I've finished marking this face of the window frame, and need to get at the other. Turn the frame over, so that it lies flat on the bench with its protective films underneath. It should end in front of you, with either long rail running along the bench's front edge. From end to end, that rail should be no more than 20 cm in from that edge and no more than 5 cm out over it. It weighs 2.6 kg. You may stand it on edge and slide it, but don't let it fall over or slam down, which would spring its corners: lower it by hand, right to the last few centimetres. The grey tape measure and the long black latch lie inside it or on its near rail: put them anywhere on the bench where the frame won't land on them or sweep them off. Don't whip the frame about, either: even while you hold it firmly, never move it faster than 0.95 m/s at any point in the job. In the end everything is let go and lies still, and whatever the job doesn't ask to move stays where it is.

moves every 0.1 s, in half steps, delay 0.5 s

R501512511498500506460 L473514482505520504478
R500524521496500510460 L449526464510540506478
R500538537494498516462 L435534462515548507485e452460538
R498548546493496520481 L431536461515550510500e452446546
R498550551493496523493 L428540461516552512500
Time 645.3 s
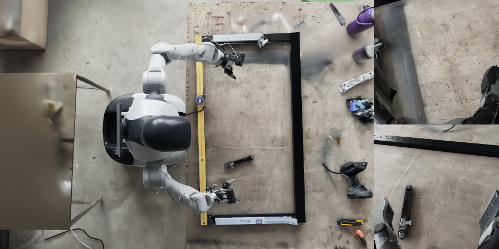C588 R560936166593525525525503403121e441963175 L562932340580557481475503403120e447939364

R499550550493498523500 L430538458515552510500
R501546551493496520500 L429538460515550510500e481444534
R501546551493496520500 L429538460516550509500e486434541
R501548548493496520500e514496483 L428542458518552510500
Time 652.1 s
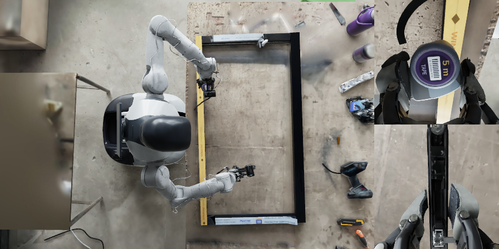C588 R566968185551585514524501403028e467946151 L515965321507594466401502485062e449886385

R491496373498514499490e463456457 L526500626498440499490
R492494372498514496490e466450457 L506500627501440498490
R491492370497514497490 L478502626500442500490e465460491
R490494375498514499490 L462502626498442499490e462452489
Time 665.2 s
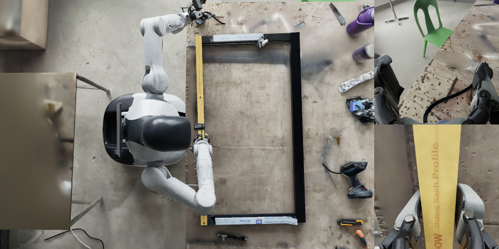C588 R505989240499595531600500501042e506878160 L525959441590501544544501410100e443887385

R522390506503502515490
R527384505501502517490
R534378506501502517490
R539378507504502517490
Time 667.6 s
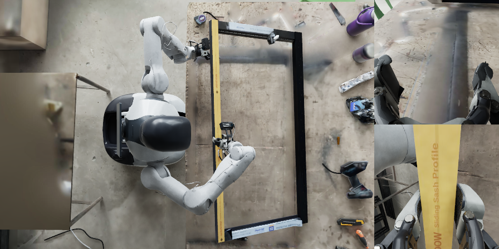C588 R524917240455585529589546501042e497852168 L536965373598510516516501401100e444888385

Re495490506 L510500443497508500500e508524497
L502502483
L500502500
hold
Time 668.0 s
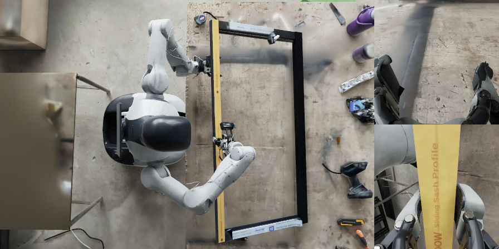C588 R524917240456585530589546501042e497851168 L541967346599513505505501400100e453894384

L502496486496504499500e503504500
L506492444487514494500e512518495
L508486390474526488500e526540488
L501478343459538483500e534562479
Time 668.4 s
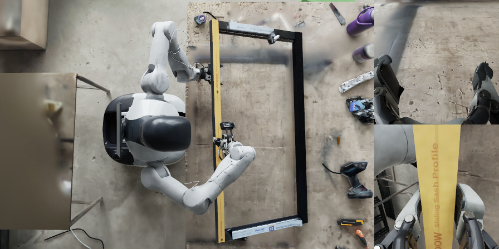C588 R524917240456585529589546501042e496850169 L543968336599514500500499400100e456898383

L487464314446544480500e533582468
L467446302435546478500e527600457
L451428309425544477500e513612445
L441412336419538477500e497618434
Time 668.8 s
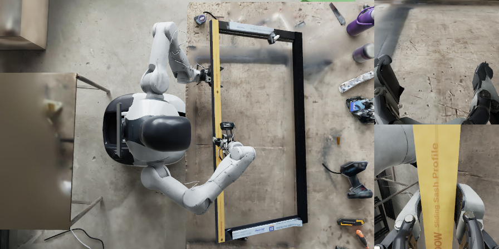C588 R524917240456585529589546501042e496850169 L543966328599510492493492401100e458901382

L438402370418532479500e476618424
L439402408419524480500e457610418
L449410446424514484500e443598413
L460426476431508488500e434582414
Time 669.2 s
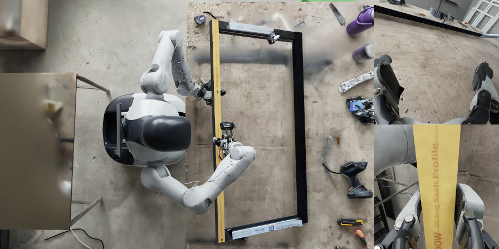C588 R524917240456585529589546501042e496850169 L539956289591484461458457420100e463918375

L469442499441502489500e433562421
L480462511454496492500e440546432
L488478514468496494500e452530448
L494490510481496497500e471516469
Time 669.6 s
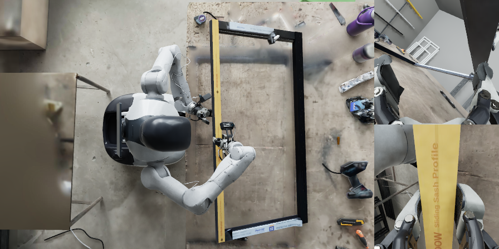C588 R524917240456585529589546501042e496850169 L526935264575446463435432467100e459940360

L499498507494496500500e486506488
hold
hold
hold
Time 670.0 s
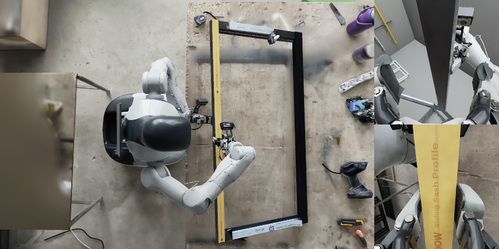C588 R524917240456585529589546501042e496850169 L519924263569429485428430496100e447952345

hold
hold
hold
hold
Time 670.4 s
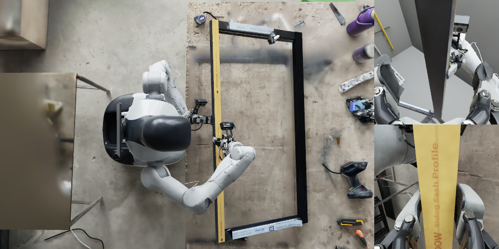C588 R524917240456585529589546501042e496850169 L519923264569429490428430498100e444954341

L520478483
L540456463
L540448466
L532456472
L524468478
L520474483
L511486491
L505494497e494502492
hold
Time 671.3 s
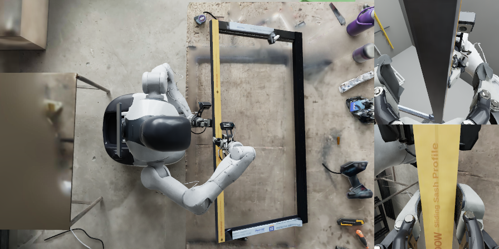C588 R524917240456585529589546501042e496850169 L525916258569429489428430498100e448956337

hold
hold
L500502500499502502460
L500502500499502502460
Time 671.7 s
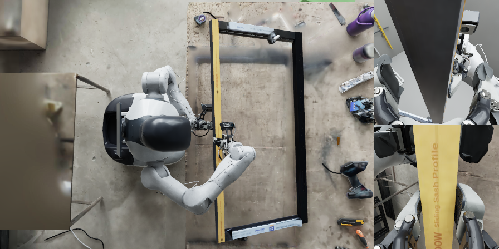C588 R524917240456585529589546501042e496850169 L528912255569428490428431498100e451957334

L500500500500500500460
L500500500500500500460
L500500500500500500460
L500500500499500502460
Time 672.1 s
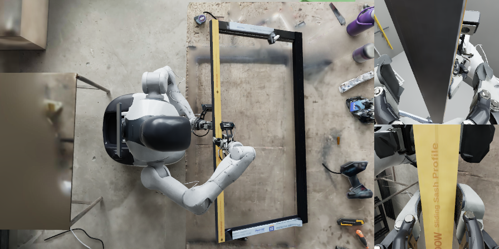C588 R524917240456585529589546501042e496850169 L529912255569429490428431498094e450957333

L500500500499500502460
L500502500500500500460
hold
hold
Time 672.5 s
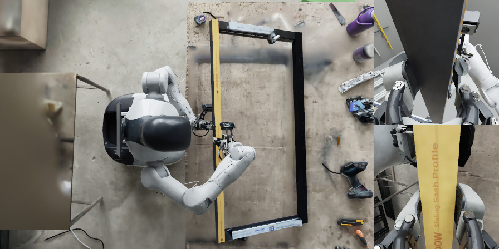C588 R524917240456585529589546501042e496850169 L529912255569429490428431499046e450957333

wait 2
R500500500500500500540
R500500500500500500540
R501502498500500500540
R501506496500500500540
R501506496500500500530
R500504494500500500517
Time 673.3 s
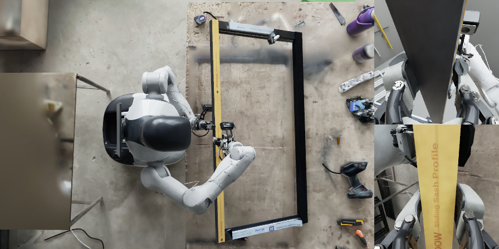C588 R524917241456585530589546501044e496850169 L529912255569429490428431499046e450957333

R500502497
hold
hold
hold
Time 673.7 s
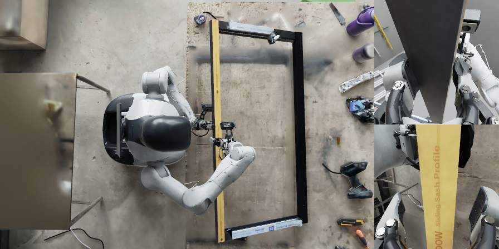C588 R525916241456584531589546501099e496850169 L529912255569428490428431499046e450957333

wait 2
R510464482513506500500
R520428465527514499500
R501404450538526490500
R471400445543530484500
R450402441543530481500 L520466499499500504490
R445406442544532480500 L540434500499500507490
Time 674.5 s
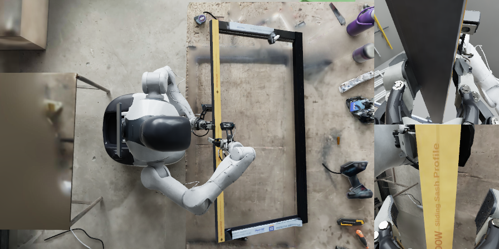C588 R525915240456584532589546501110e495850166 L529912255569428490428431499046e450957333

R446412437542534479500 L554406505498500506490
R448418431538534477500 L557394507499500504490
R460438418532538475500 L562384511497498503490
R470456403528542474500 L563378512496498505490
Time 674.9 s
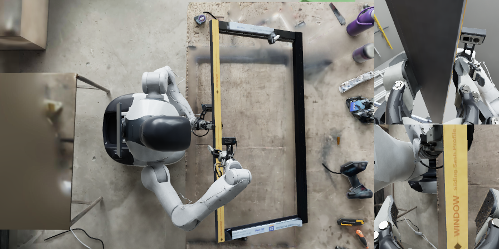C588 R523898231470574560591540497110e480853146 L529912255570429490429430498046e450957333

R485484389519546474500 L556374514496498505490
R494498381514548472500 L547370516495498503490
R503510378509548474500 L537366519496498502490
R507516376507548477500 L528360519494498500490
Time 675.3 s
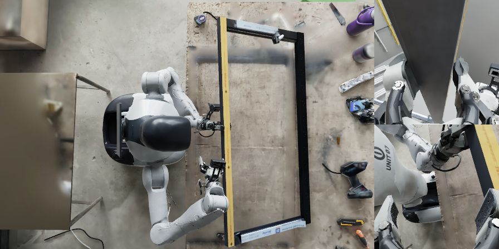C588 R513882217498557582594530482110e455873125 L541897254576436488435424498046e457957330

R509520373506550478500 L513360522494500500490
R509530370504552483500 L500364521494500500490
R511532372504550483500 L492370522493500499490
R511528372503550481500 L489376519493500499490
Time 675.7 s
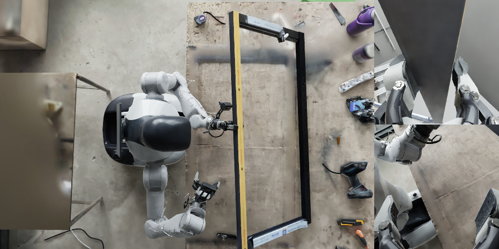C588 R512880193536545582586517453110e442910122 L555879254582444488444417497044e468955322

R515528373506550478500 L486390519493502508490
R521530375507548477500 L482398521492502512490
R540534387508542472500e477552560 L483406520494500513490
R559538398508538470500e496552560 L487416515494500513490
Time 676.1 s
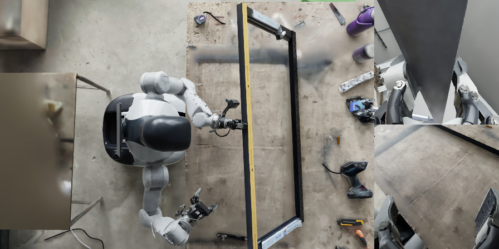C588 R515885167569534564566507425110e430929131 L562859255587452487451413497042e481949311

R577550414508530470500 L501426514495500515490e626344617
R591544425509524465500 L515432516501498520490e613336608
R601542439510518464500 L543442521503494524490e586350575
R607542447509516463500 L562448520503494524490e561372545
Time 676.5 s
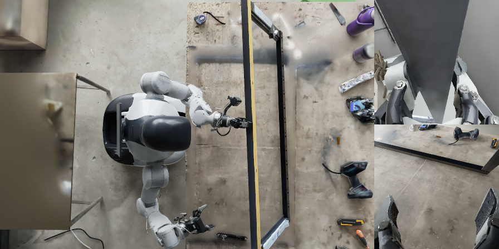C588 R520891140592519535536500407110e425942143 L563845257592464487464407498042e493939302

R611542451508514460500 L579456518501494520490e539398531
R611540451508514460500 L583466517498494511490
R593532456509512468500e577500521 L576478516498494509490
R575524465509508474500e543490493 L572486515498494509490e512446523
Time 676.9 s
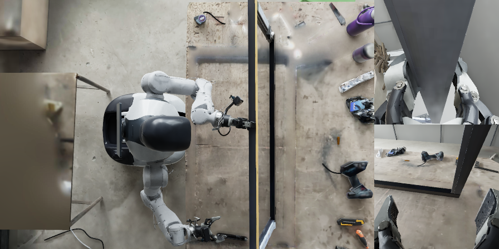C588 R536900121599495513513497401110e432953155 L566838256595474484474404502043e506924308

R540516482502504489500 L561492515498496509490e508446531
R514508496 L552496516501496508490
R500494497 L534500516502494504490
R500496497e486496485 L517502517502494501490
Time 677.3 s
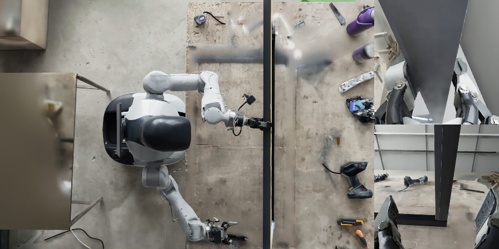C588 R557908110595468501501498400110e452960166 L581834256598488485488401499042e514906315

Re486496485 L510504516
L510504516
L510504516
L510504516
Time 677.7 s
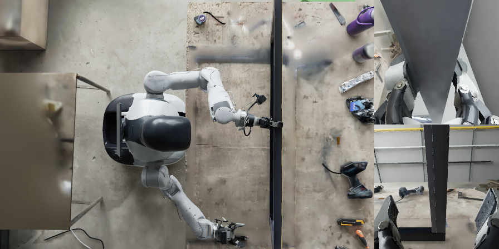C588 R564911107592460498498501400110e457958165 L591832256599493484493400501043e515897317

L510504516
L510504516
L510504516
L510504516
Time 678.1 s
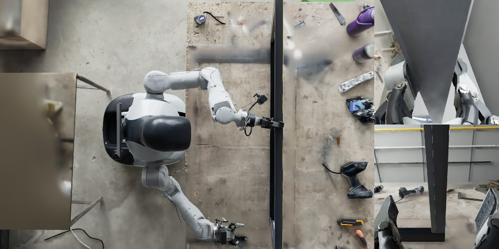C588 R564910107592460498498500400110e455958164 L591832256599493484493400500042e515897317

L510504516
L510504516
L510504516
R541500498502500504490 L518502516
R581500496501500508490 L529500515
R599496499499498510494 L542500515
R598494497499498510500e555462461 L551498515e501460527
R600496497501500511500e555456463 L556498514e501454527
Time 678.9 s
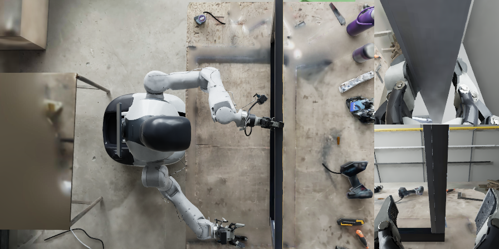C588 R564910107592460498498500400110e456958163 L591832256599493484493400500042e515896317

R600496497500500513500 L561498515502494501490
R598494500499498510500 L558500516
R595490497499500507500 L554502515
R579490497 L545504515
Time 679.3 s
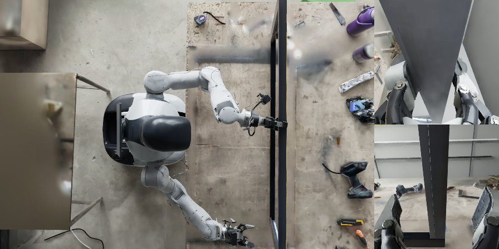C588 R580911106594466498498501400101e464953159 L596831256599493484493400501042e516894318

R564488500 L538504514
R547492498 L525506514
R538492499 L514506515e499490510
R520494499 L508508515e498492511
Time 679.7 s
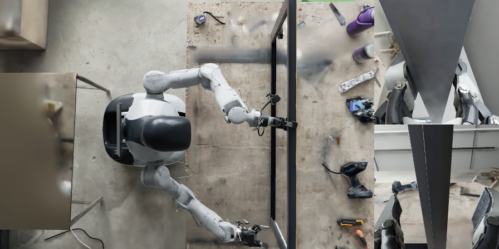C588 R599912105596474498498501400101e476944154 L606829256599493484494400501042e516887320

R506494500 L508506515
L508506515
L508508515
L508508515
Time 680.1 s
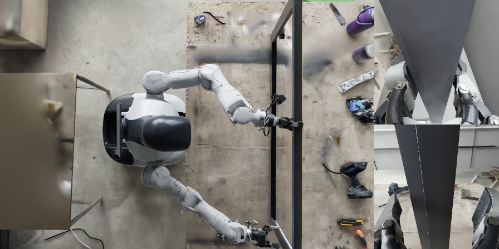C588 R611911105597474498498501400101e486935152 L611829256599493485494400501041e516884319

L507506514
L507506514
L507506514
L508506515
L508506515
L507506514
L507506514
L507506514
R500500500500500500460 L507506514
R500500500500500500460 L508506515
R500500500500500500460 L508506515
R500500500500500500460 L507506514
R500500500500500500460 L507506514
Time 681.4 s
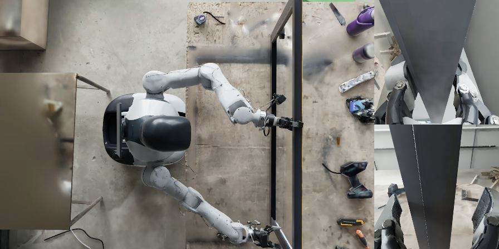C588 R613910105597474498498501400101e488933152 L611829256599493485493400501041e516883320

R500500500500500500460 L508506515
R500500500500500500460 L508506512
R500500500500500500460 L508506512
R500500500500500500460 L507506514
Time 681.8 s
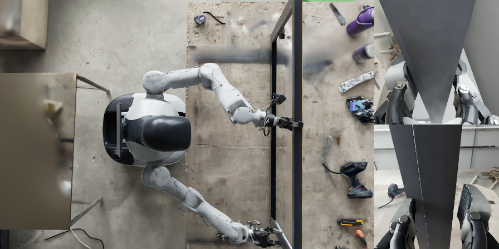C588 R613910105597474498498501400050e488933152 L611829256599493485493400501041e516883320

L507506514
L507506514
L507506514
L507506514
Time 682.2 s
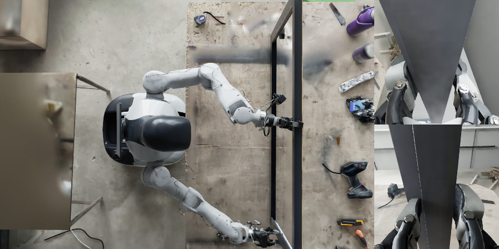C588 R613910105597474498498500400041e488933152 L611829256599493485493400501041e516883320

L507506514
L507506514
L507506514
L507506514
L507506514
L507506514
L507506514
L507506514
L507506514
L507506514502496501540
L507506514502496501540
L506506511502498501540
L497498495501502498540
L495496493501502498526
L498496496498500499514
L500498497
hold
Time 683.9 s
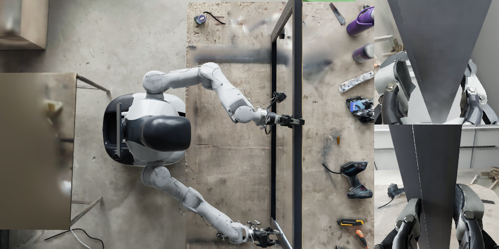C588 R613910105597474498498500400041e488933152 L613830259599495488495400500072e516884320

hold
hold
hold
hold
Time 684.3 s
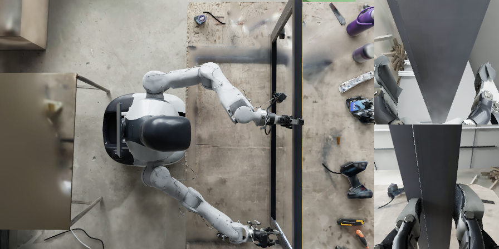C588 R613910105597474498498500400041e488933152 L612830258599494487494400500105e516884321

L459504517500508500500
L419506533500516500500
L419522570511512496500
L434542591521506494500
L468562610531498495500e443520636
L491568614535492493500e429502631
L503576619539488492500
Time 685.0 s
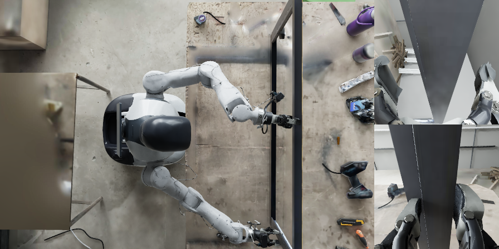C588 R613910105597474498498500400041e488933152 L607831260598495483495400500105e515886325

L503578616539490494500
L503580616538490496500
L501576618538490493500
L503580616538490496500
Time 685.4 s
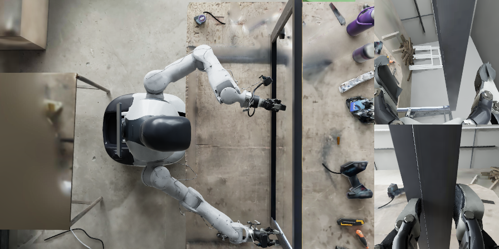C588 R613910105597474498498500400041e488933152 L597839279598494480491402485105e506893348

L504582617538488496500
L504580617536488495500
L503584616535488496500
L504584620537488497500
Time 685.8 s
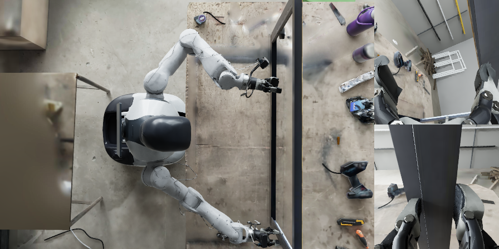C588 R613910105597474498498500400041e488933152 L597853303599492485486410458105e489893368

L505582623537488497500
L506582624535488496500
L505582623535488496500
L505584623537488497500
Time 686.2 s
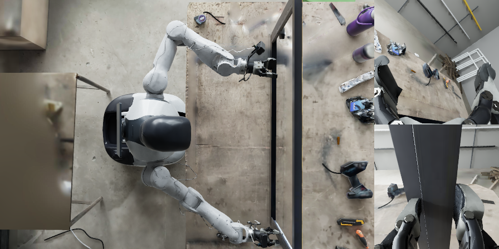C588 R613910105597474498498500400041e488933152 L598867326599489490485426434105e473892379

L505582626536486495500
L504582627536486495500
L503582625535488496500
L505580623535488496500
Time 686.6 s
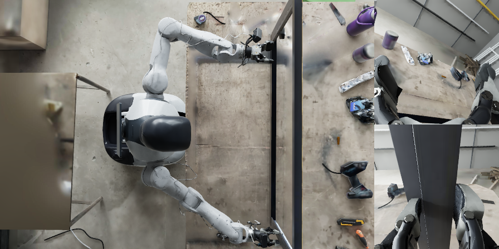C588 R613910105597474498498500400041e488933152 L599882350599485494487447416105e462891383

L505580623535486496500
L503568603530488496500
L502556584524492497500
L502530544511496499500
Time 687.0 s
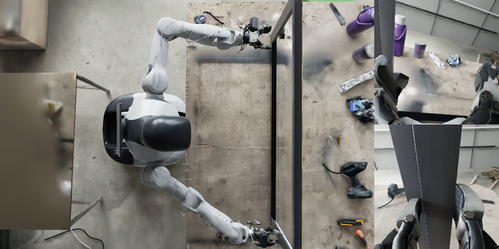C588 R613910105597474498498500400041e488933152 L600896374598481497492473404105e460892383

L500514518
hold
hold
L531500495
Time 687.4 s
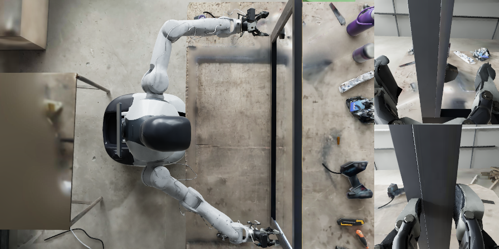C588 R613910105597474498498500400041e488933152 L600909395597477499498496400105e465896382

L560498491
L567492489
L559488499
L548490502
L541490501
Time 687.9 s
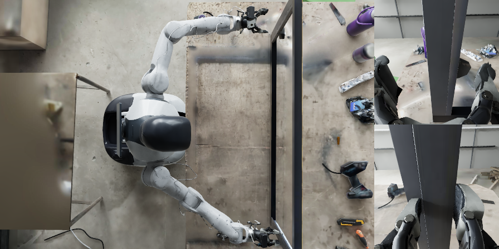C588 R613910105597474498498500400041e488933152 L601912399597477500500499400105e468899380

L531492503
L524494502
L514498502
L504500501
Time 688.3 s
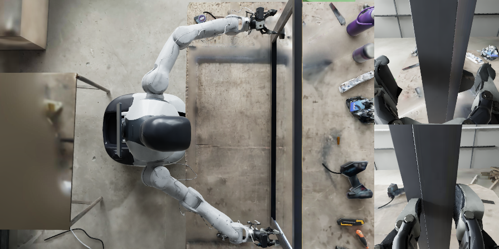C588 R613910105597474498498500400041e488933152 L614912398597477499499499400105e479902374

hold
hold
L500500500500500500460
L500500500502500501460
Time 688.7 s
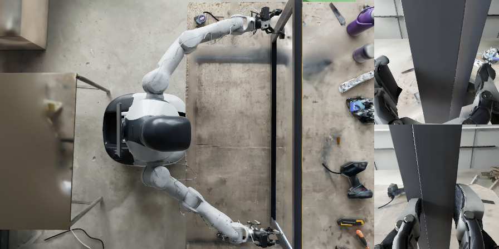C588 R613910105597474498498500400041e488933152 L619911398597477500499499400105e487904369

L500500500500500500460
L500500500500500500460
L500500500500500500460
L500500500500500500460
